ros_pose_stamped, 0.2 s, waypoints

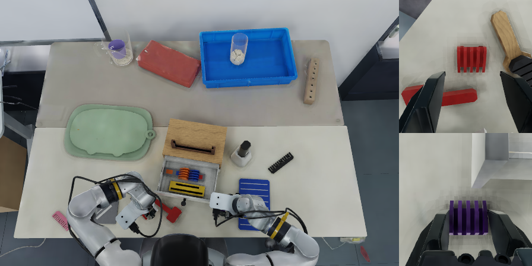R 194 -106 16, 7 49 -87, 99 -15 0, 36. L 174 147 55, -12 12 -99, 70 71 1, 52. Camera 56 -44 1085, 35 1 -94, 1 -100 -1
right_pose: {position: {x: 0.1936, y: -0.1065, z: 0.0161}, orientation: {x: -0.732, y: -0.632, z: -0.192, w: 0.166}}
right_gripper: {position: 0.0355}
left_pose: {position: {x: 0.1739, y: 0.1467, z: 0.0551}, orientation: {x: -0.377, y: -0.922, z: -0.036, w: 0.078}}
left_gripper: {position: 0.0515}

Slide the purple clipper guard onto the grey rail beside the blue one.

right_pose: {position: {x: 0.1933, y: -0.1268, z: 0.0567}, orientation: {x: -0.732, y: -0.631, z: -0.196, w: 0.167}}
right_gripper: {position: 0.0000}
left_pose: {position: {x: 0.1745, y: 0.1467, z: 0.0554}, orientation: {x: -0.378, y: -0.922, z: -0.037, w: 0.078}}
left_gripper: {position: 0.0520}
